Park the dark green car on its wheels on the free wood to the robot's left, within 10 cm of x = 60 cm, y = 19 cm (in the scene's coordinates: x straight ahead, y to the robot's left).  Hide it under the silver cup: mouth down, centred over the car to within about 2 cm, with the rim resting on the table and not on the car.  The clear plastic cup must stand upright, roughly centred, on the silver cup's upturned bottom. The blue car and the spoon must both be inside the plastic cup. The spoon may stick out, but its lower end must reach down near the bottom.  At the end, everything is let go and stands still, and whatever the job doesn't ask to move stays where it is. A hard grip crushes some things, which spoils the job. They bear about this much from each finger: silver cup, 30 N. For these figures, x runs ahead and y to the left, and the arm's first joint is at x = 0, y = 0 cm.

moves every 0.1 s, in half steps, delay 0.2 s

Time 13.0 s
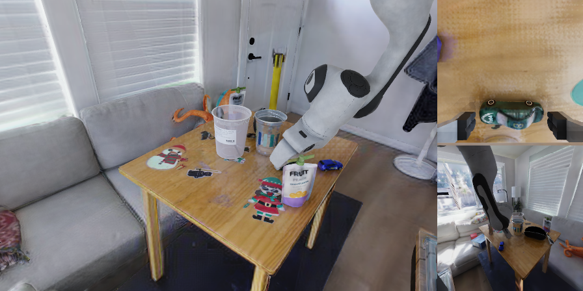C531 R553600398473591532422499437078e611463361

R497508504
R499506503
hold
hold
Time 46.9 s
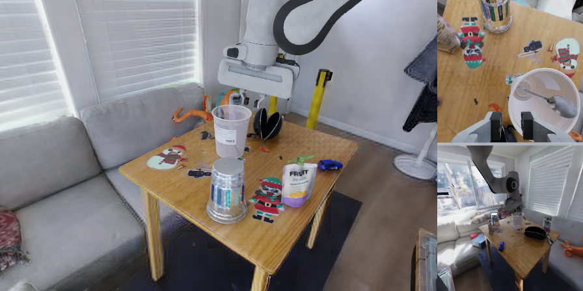C531 R525561409493600503410492542024e624457363

R484580508
R482574509
R483558510
R482542513
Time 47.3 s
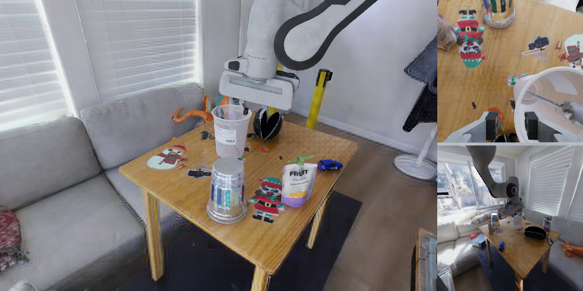C531 R526570408493600502409493542028e622459365

R482528513
R480518514505502502500
R480514514505502502500
R480514514505502502500
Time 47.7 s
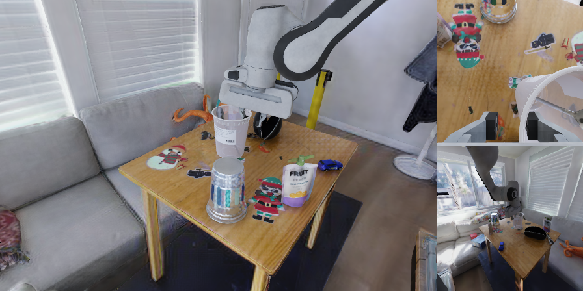C531 R526574408493600501409493542028e621461367

R482514513
R482514513
R482514513
R485514510
R490510507
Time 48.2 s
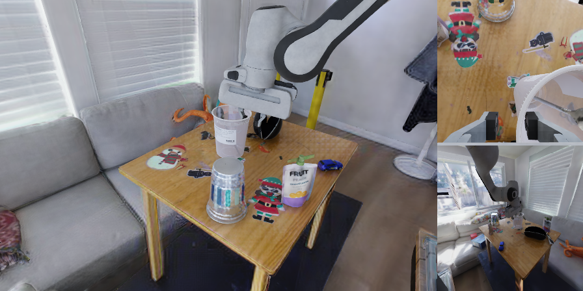C531 R525575409493600503410492542028e620462367

R495506504
hold
R503494501
R502494499
